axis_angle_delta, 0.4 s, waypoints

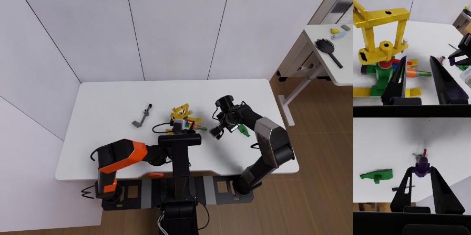R 287 -251 75, 35 -7 -93, 76 60 24, 27. L 255 -65 158, 88 -41 -23, -33 -90 29, 36. Camera -144 24 921, 49 -3 -87, -5 -100 1

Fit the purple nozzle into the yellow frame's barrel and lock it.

right position: 2.3 4.1 3.1; rotation: 0.67 -0.05 -0.74 25.6; gripper: 0.0
left position: 2.2 4.2 8.2; rotation: -0.80 -0.47 -0.38 20.5; gripper: 3.0
